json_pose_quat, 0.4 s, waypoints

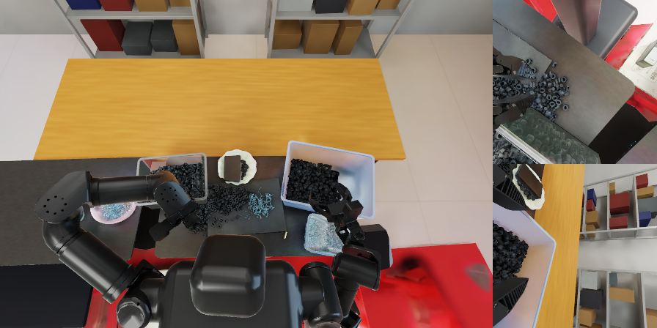R 368 -327 252, 92 28 -28, 29 -96 -3, 94. L 260 169 142, 7 1 -100, 79 61 6, 23. Camera 58 -32 1170, 40 -1 -92, -1 -100 1
{"right": {"position": [0.368, -0.327, 0.252], "rotation": [0.099, -0.792, -0.106, -0.592], "gripper": 0.094}, "left": {"position": [0.260, 0.169, 0.142], "rotation": [0.027, 0.441, 0.897, 0.020], "gripper": 0.023}}

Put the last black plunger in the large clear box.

{"left": {"position": [0.212, 0.148, 0.055], "rotation": [-0.003, 0.500, 0.866, -0.003], "gripper": 0.022}}
